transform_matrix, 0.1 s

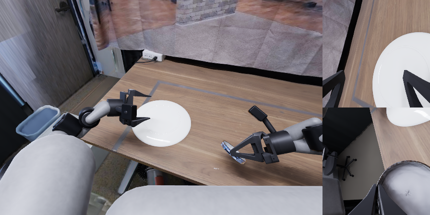R 290 -148 127, 3 86 -51, 61 -42 -68, 3. L 457 112 140, 33 -89 -32, -62 6 -78, 75. Base. Camera 64 60 544, 70 0 -72, 0 -100 0
right matrix: 0.795 0.605 0.026 0.290 0.290 -0.418 0.861 -0.148 0.532 -0.677 -0.508 0.127; gripper: 0.003
left matrix: -0.715 -0.617 0.330 0.457 -0.459 0.057 -0.887 0.112 0.528 -0.785 -0.324 0.140; gripper: 0.075
base: 0.000 0.000 0.000

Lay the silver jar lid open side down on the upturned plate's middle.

right matrix: 0.830 0.558 -0.001 0.295 0.231 -0.343 0.910 -0.139 0.507 -0.756 -0.414 0.141; gripper: 0.000
left matrix: -0.666 -0.670 0.329 0.461 -0.411 -0.038 -0.911 0.092 0.622 -0.742 -0.250 0.154; gripper: 0.082
